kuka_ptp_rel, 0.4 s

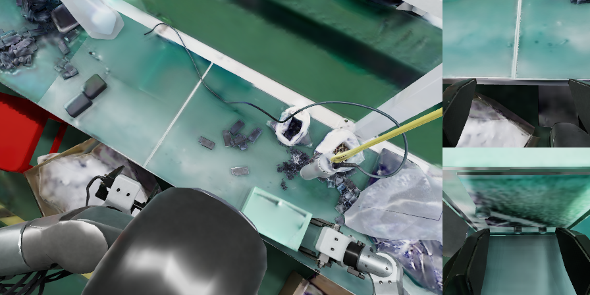R joints -31 -68 57 23 33 -40 62, 170 -168 33, -10 77 -63, 99 11 -2, 53. L joints 62 56 -25 -40 -19 -18 47, 70 210 57, 76 19 -62, 10 -98 -18, 82. Camera 110 13 728, 18 11 -98, 54 -84 0

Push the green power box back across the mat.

R: PTP_REL {A1 0.96, A2 1.20, A3 0.15, A4 -7.90, A5 -1.82, A6 6.13, A7 -6.03}
R: GRIP(53.1)
